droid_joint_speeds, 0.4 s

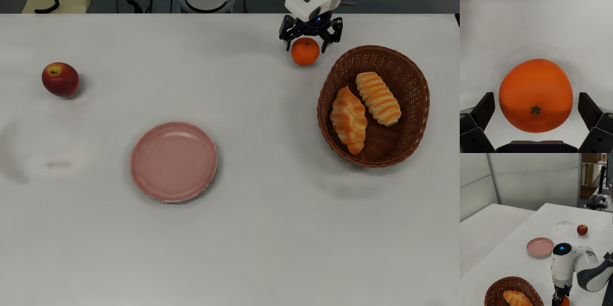R joints 25 -4 15 -144 2 140 40, 349 302 31, 0 2 -100, -1 -100 -2, 89. Camera 997 120 751, -42 0 -91, -6 100 3

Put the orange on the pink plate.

[0.00, 0.01, -0.01, 0.00, 0.01, 0.00, -0.02, 0.45]
